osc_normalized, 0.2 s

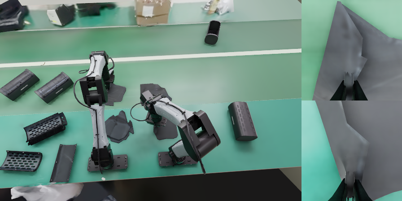R 183 -85 48, 5 -4 -100, -36 -93 2, 9. L 464 213 29, -12 6 -99, -11 -99 -4, 9. Camera -155 -34 854, 52 -3 -85, -6 -100 0

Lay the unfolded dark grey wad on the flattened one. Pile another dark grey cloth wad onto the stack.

[0.002, 0.003, -0.003, 0.001, -0.004, -0.002, 1.00, 0.000, 0.011, 0.004, 0.003, -0.005, 0.008, 1.00]
